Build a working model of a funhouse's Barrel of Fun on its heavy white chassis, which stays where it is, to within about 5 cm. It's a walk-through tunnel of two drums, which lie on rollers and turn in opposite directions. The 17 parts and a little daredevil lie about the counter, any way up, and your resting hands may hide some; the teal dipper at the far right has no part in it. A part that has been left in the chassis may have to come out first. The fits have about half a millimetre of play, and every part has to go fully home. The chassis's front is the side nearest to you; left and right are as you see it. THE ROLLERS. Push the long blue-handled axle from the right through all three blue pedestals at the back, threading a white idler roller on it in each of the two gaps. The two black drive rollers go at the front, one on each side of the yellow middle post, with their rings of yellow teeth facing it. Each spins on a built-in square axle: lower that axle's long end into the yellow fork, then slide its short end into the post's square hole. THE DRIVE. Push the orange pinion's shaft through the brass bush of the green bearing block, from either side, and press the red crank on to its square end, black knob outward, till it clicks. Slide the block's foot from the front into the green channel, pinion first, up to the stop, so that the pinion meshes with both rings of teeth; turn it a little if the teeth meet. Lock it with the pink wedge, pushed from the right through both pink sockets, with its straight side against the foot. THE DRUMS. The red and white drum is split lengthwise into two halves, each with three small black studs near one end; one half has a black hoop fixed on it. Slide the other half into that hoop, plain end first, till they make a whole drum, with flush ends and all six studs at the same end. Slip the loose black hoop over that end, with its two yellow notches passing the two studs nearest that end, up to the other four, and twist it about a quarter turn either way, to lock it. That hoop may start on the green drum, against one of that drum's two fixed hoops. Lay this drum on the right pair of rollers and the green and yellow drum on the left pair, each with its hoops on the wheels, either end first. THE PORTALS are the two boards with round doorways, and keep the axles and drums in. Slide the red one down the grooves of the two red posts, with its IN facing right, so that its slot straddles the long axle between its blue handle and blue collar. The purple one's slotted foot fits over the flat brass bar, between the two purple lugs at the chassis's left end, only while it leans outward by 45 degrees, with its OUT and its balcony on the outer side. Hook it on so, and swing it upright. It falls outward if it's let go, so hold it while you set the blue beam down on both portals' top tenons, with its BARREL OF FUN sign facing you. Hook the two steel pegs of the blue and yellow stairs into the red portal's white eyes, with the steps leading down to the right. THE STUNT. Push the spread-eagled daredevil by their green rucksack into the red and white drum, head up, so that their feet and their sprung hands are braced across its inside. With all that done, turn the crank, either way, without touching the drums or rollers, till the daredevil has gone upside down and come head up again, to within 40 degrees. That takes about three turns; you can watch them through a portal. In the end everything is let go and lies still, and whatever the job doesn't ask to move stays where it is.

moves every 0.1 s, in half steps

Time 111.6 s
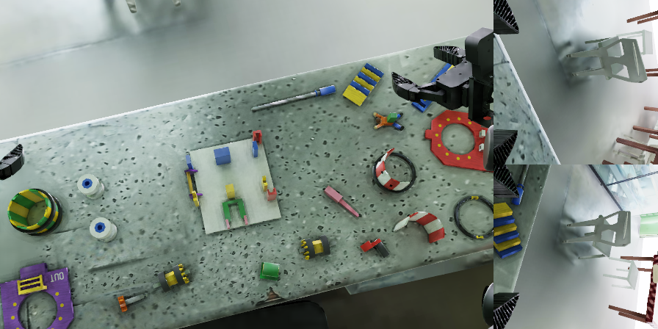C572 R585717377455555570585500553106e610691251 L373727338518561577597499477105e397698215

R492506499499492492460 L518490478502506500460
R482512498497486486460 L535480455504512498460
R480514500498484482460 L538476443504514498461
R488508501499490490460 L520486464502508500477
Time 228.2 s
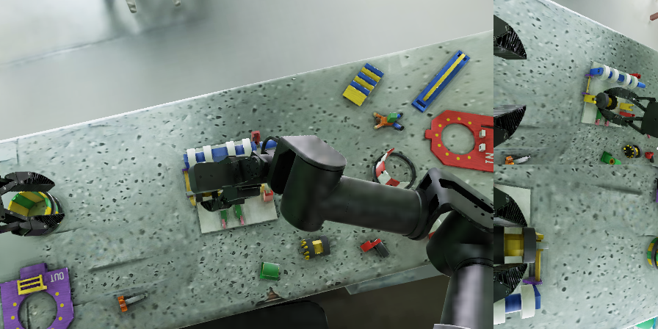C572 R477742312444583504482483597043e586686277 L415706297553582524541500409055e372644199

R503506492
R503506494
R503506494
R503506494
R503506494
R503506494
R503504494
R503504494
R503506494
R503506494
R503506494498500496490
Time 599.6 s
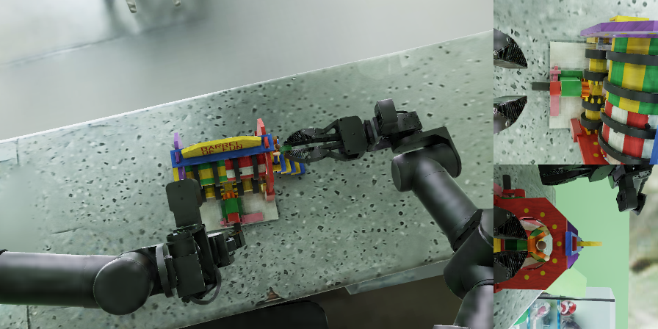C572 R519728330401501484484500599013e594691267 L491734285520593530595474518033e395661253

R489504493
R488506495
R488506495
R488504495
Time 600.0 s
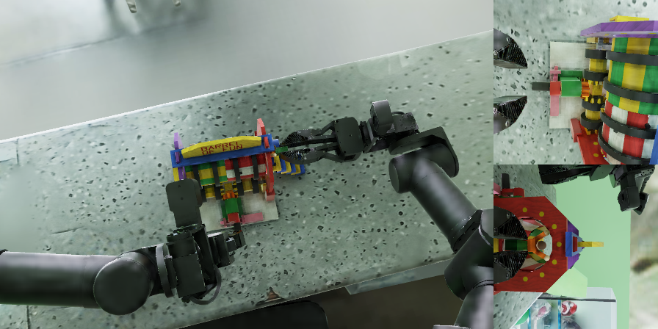C572 R517728330401502484484500599013e595691267 L491734285520593530595474518033e395661253

R486504495
R484504496
R482504494
R488502495
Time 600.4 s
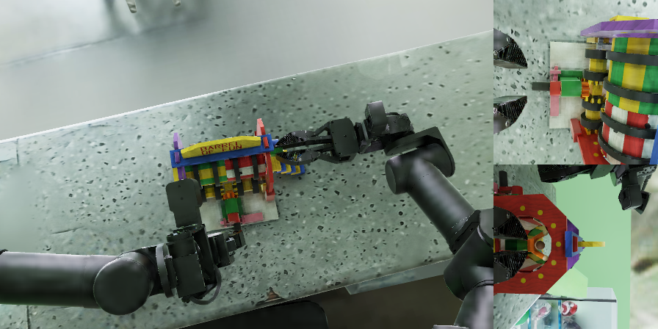C572 R515728329401502484484500599013e594692267 L491734285520593530595474518033e395661253

R488502495
R484502496
R488502497
R488500497
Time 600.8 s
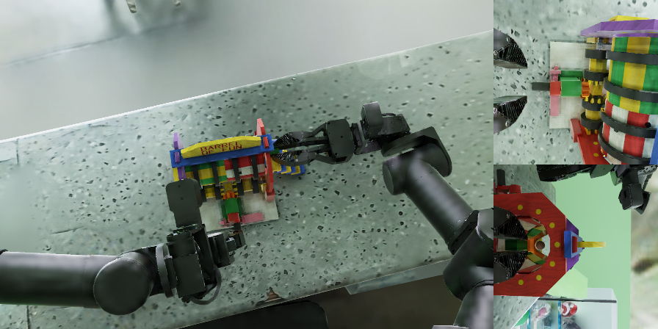C572 R513728329401502484484501599013e594692267 L491734285520593530595474518033e395661253

R486500497
R488500495
R488502495
R484504494
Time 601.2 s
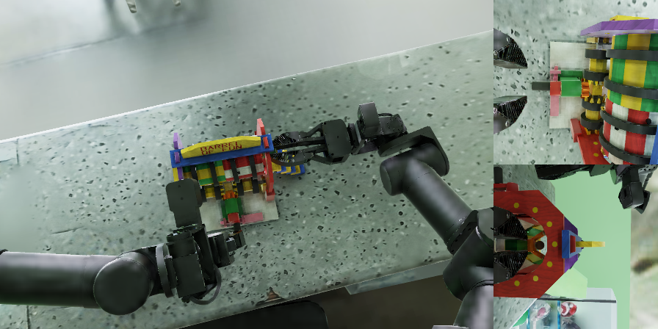C572 R511728329401502484484500599013e594692267 L491734285520593530595474518033e395661253

R488504495
R486502495
R484504496
R486502495
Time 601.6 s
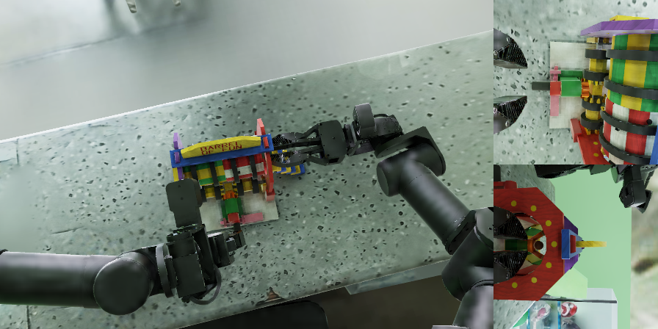C572 R509728328401502484484501599013e594692267 L491734285520593530595474518033e395661253

R486502495
R486502497
R490502497
R492502495
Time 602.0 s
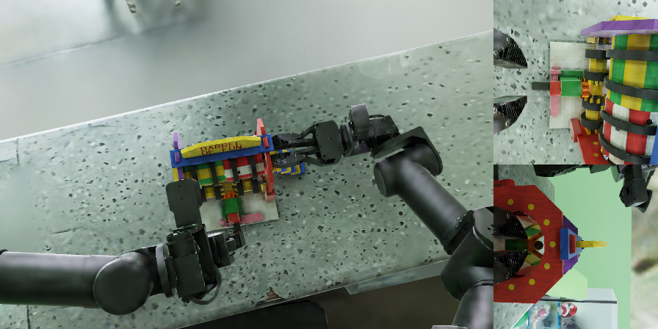C572 R507728328401502484484501599013e593692267 L491734285520593530595474518033e395661253

R496502498
R496502498
R496502498
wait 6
R500500500500500500514
R500500500500500500512
R500500500500500500510
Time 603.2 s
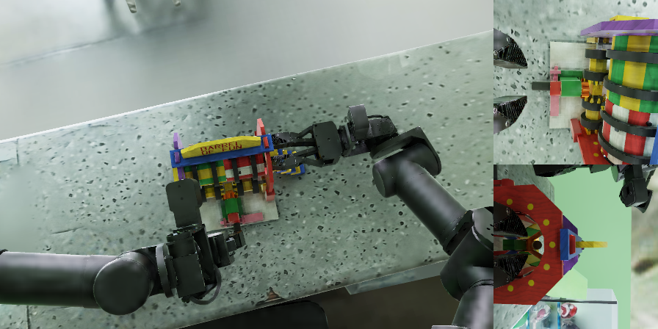C572 R507729328401502484484501599021e593692267 L491734285520593530595474518033e395661253

hold
hold
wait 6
R526500505
R547498509
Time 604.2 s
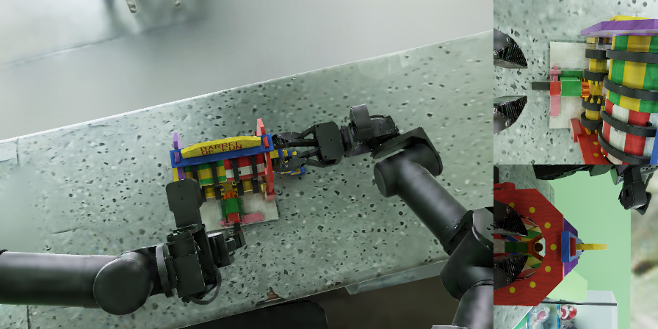C572 R509729328402502482482501598023e593692267 L491734285520593530595474518033e395661253

R553498513
R531500511
R525500508
R525496506
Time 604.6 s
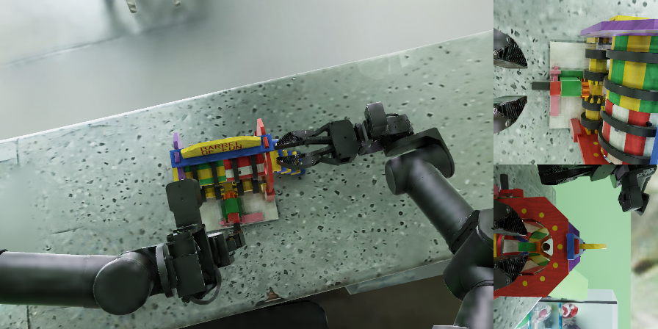C572 R516729329402502483483501599023e594692267 L491734285520593530595474518033e395661253

R525496508
R523498508
R521498508
R519496508
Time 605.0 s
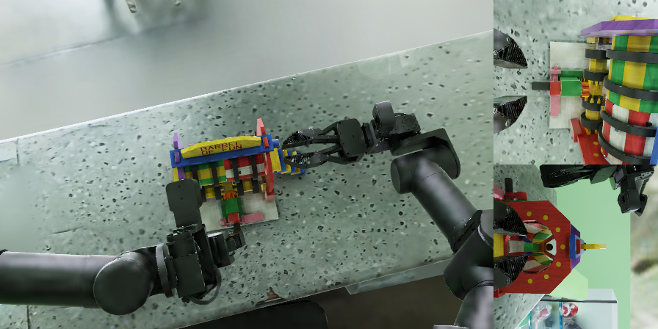C572 R520729329401502483483502599023e594692267 L491734285520593530595474518033e395661253

R517494508
R517494508
R515496508
R511496507
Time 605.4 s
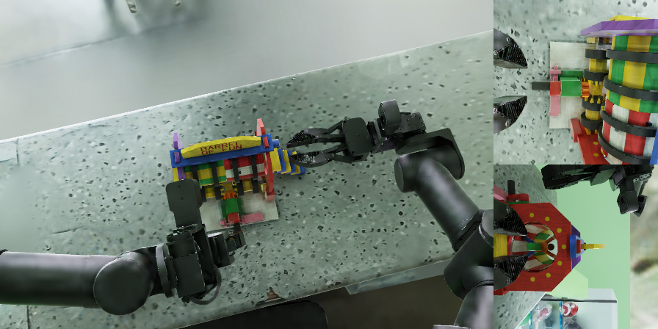C572 R522729330401502483483502599023e594691267 L491734285520593530595474518033e395661253

R506496505
R502496504
R502496504
R504496504
R504496504
R502496504
R502496502
R502496502
R502496504
R502496504
R502496504
R502496502
R502498502
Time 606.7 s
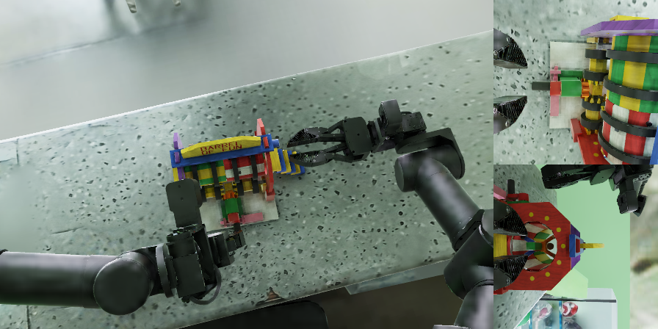C572 R522728330401502483483501599023e594691267 L491734285520593530595474518033e395661253

R504498502
R504498504
R504498502
R502498502
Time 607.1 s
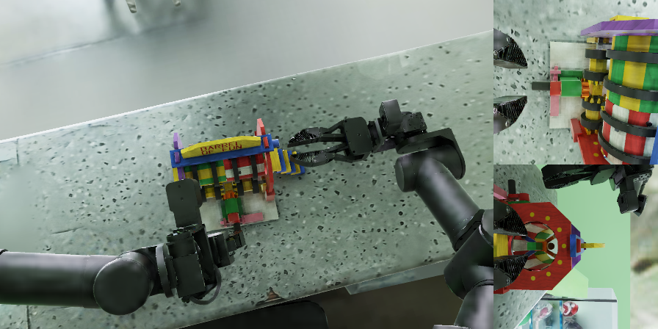C572 R522729330401502483483501599023e594691267 L491734285520593530595474518033e395661253

R502496502
R502496502
R502496504
R504498504
R504498502
R502496502
R502496502
R502496504
R502496504
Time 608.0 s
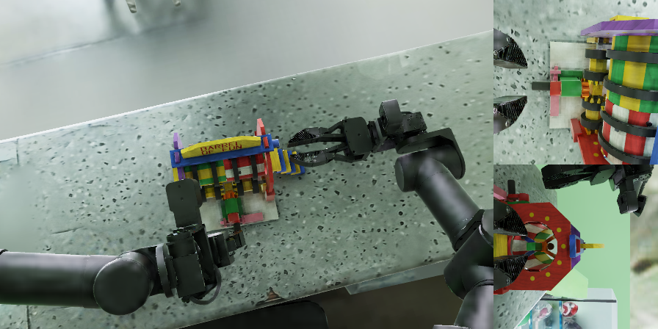C572 R522729330401502483483501599023e594691267 L491734285520593530595474518033e395661253

R512496505502500500540
R520494506502500500540
R519494508500502500537
R518496506500502500519
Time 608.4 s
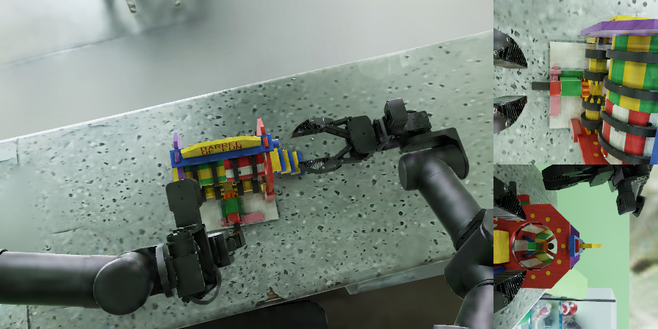C572 R525728331401502483483501599064e595691268 L491734285520593530595474518033e395661253

R520496506500500500509
R518496506
R513494507
R510496505
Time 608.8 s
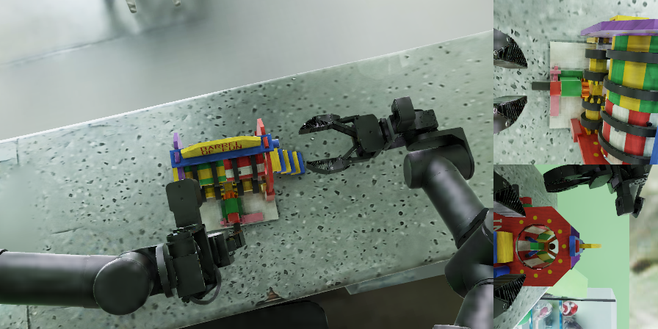C572 R529728331401502483483501599070e595690268 L491734285520593530595474518033e395661253

R506498505
R502498502
R500496502
R500496502
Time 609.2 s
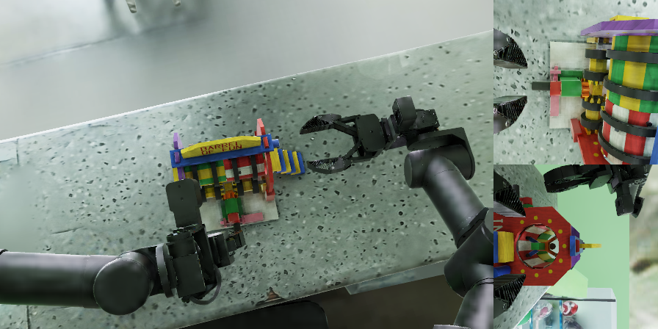C572 R529728331401502483483501599070e594690268 L491734285520593530595474518033e395661253

hold
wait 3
L508510505
L515518512
L515528513500500502500
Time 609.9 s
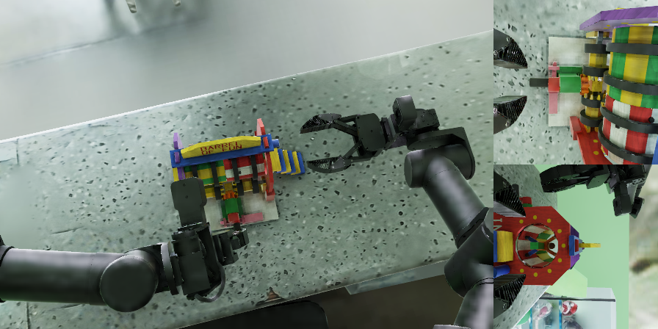C572 R529727332401502483483501599070e595690268 L493736287520593530595474517033e397662254

L511532513
L507538511
L505540511
L505538509
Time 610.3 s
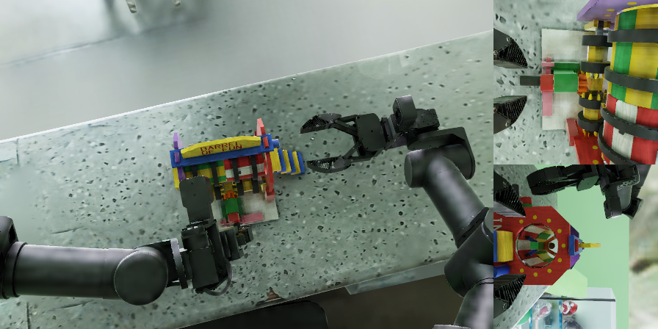C572 R529727332401502483483501599070e595690268 L495742289520593531595474517033e400665256

L505530507
L503524506
L502516504
L500514502
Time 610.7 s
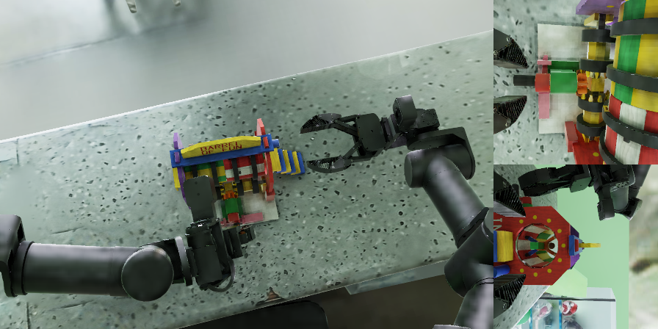C572 R529727332401502483483501599070e595690268 L496746290520593530595474517033e402667257

L502514502
L502516504
L502516504
L502518504
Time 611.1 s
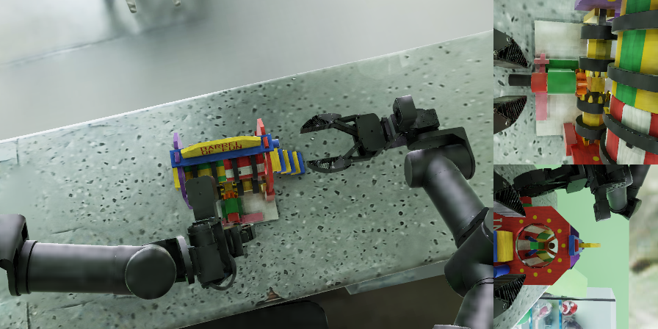C572 R529727332401502483483501599070e595690268 L497749291520593530595474517033e402668257

L500514502
L498506500
hold
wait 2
L500502500500500500495
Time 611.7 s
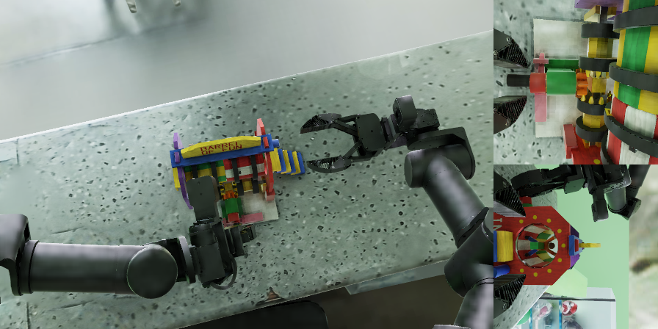C572 R529727332401502483483501599070e595690268 L497750291520593530595474517033e403668257

L500502500500500500495
L498502500500500500490
L498502500500500500490
L500502500500500500490
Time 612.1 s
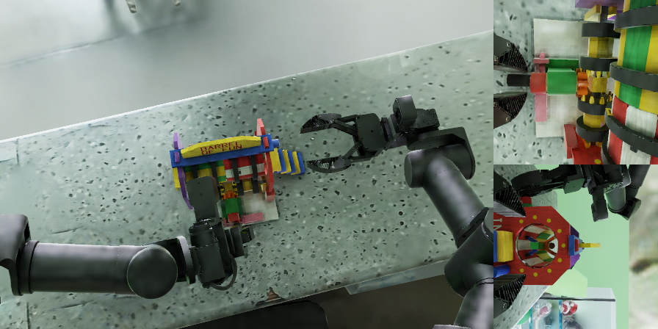C572 R529727332401502483483501599070e595690268 L497750291520593530595474517023e403668257

L500500500500500500490
L498500500500500500490
L498502502500500500491
L500502502500500500492
